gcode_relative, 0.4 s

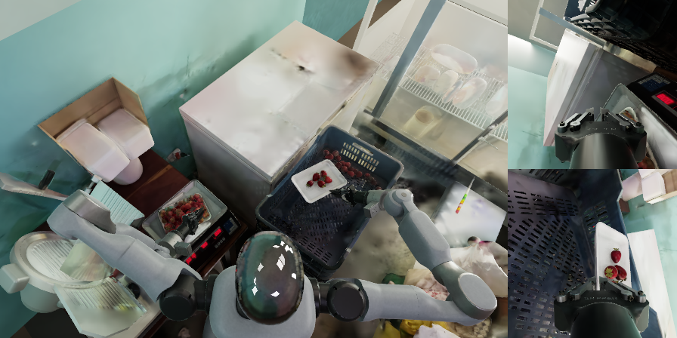R 467 -301 266, 45 62 -64, 58 33 74, 6. L 376 244 232, 81 -40 -42, -51 -14 -85, 13. Camera -130 39 1449, 51 0 -86, 3 -100 2

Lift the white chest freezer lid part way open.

T1 G91 G1 X10.0 Y0.6 Z28.7 A0.5 B-0.1 C-5.7 S3.3
T2 G91 G1 X44.7 Y-37.7 Z-1.7 A5.2 B-7.5 C-8.4 S14.3
